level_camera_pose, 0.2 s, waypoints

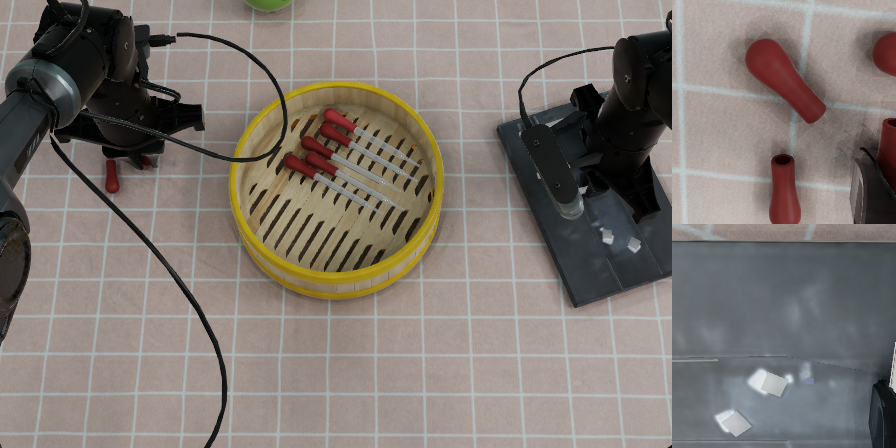R 247 837 352, 0 100 -4, -33 4 94, 5. L -222 843 393, 0 100 -2, 100 1 9, 10. Camera 865, -2 94 35, 100 2 0
R562709338500600496467504594005 L444711348500600498600501509010

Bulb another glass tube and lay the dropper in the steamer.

R561706339499600499467500594000 L445710349500600498600500510000
